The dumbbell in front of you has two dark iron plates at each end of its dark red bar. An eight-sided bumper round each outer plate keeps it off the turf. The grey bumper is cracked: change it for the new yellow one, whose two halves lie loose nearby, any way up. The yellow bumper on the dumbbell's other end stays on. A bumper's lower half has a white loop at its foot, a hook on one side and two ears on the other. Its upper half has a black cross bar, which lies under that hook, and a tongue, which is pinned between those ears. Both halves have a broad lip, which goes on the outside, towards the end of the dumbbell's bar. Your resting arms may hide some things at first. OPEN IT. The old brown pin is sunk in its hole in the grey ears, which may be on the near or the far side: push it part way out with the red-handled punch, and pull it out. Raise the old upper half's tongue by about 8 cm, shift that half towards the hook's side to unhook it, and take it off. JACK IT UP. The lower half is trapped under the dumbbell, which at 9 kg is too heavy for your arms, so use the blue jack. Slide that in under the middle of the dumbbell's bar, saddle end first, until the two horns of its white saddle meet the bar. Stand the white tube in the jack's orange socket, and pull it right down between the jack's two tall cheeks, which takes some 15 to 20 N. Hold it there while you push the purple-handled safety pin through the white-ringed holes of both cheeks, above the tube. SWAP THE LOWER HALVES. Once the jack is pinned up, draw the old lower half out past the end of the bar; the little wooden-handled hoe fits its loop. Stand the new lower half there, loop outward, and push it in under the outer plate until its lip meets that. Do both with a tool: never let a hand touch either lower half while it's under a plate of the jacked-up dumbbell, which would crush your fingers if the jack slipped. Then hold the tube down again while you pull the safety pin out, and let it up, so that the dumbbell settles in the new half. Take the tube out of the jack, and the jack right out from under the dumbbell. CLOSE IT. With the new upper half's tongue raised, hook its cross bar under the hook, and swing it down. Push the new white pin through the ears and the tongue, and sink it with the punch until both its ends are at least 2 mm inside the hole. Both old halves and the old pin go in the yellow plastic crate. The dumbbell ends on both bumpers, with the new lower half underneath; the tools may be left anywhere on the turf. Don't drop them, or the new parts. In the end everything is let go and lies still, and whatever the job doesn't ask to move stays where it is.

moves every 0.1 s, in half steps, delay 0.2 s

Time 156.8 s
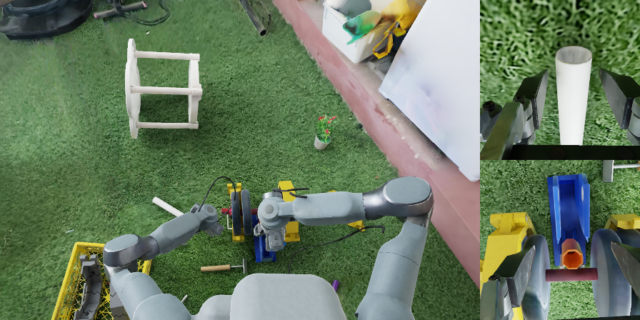C564 R520797315500600501400500493069e602687311 L444863341478597513449500414045e407736283

R498584514 L514444497
R501572511 L513462498
R503560505 L501484497e491502487
R503552501 L496494502e495508487
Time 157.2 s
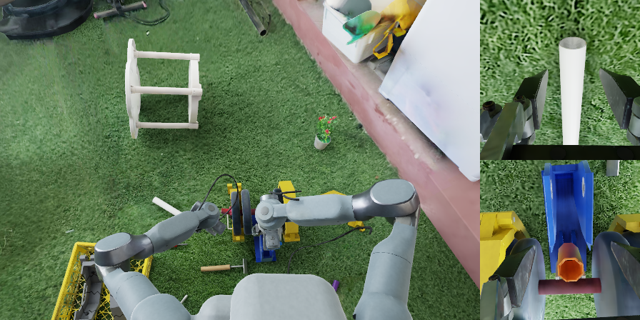C564 R519812318500600501400500493069e598695312 L447852339478597513449500414045e403731283

R503550501 L496502497
R503550501
R504548500
R504546498e497538490
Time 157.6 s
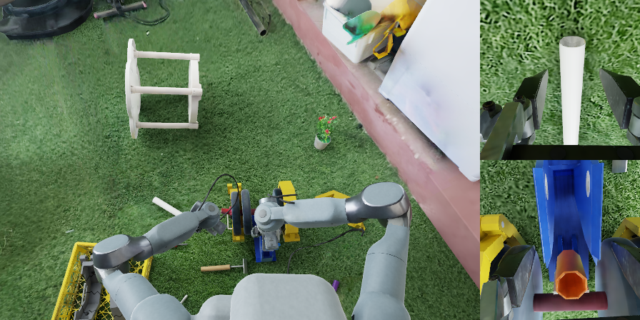C564 R519822319500600501400500493069e595701312 L447850339478597514449500414045e402731281

R504536498e501534488
R503524496
R502510504500500500460
R501504502500500500460
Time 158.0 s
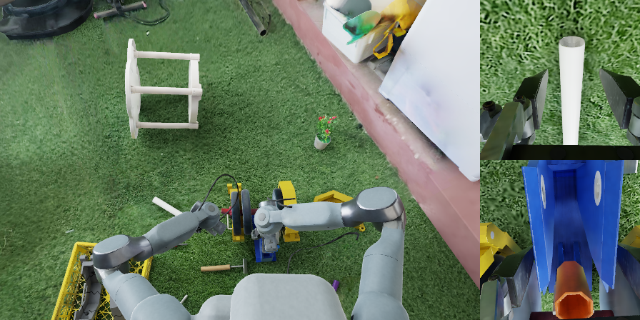C564 R519830319501600501400501493069e594707311 L447850339478597514449500414045e402732281

R500502500500500500460 Le499508489
R499502498500500500460 Le499508489
R499502498500500500460
R500502500500500500460
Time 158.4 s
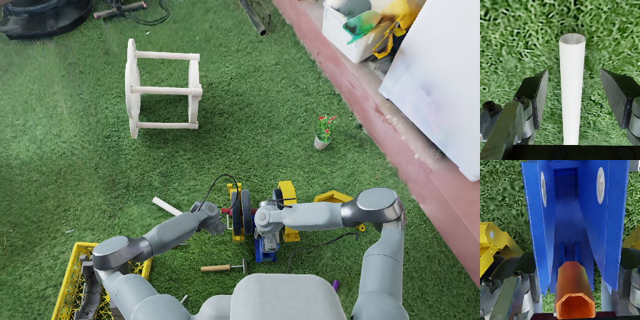C564 R519830319501600501400501493048e594707311 L447850340478596514449500414045e402732280

hold
R501496488
R502492477
R503490453
R505492439
